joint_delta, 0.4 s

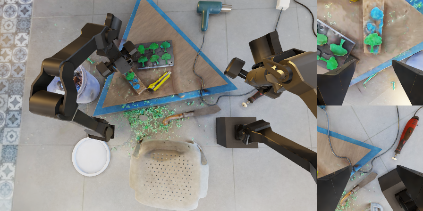R joints 19 69 56 -69 11 48, 210 -271 250, 20 -13 -97, -50 -87 1, 86. L joints -12 105 70 -55 0 129, 315 243 156, -1 0 -100, -63 78 1, 69. Camera 55 34 796, 10 5 -99, 0 -100 -5

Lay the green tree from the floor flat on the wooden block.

L538464625339495537516
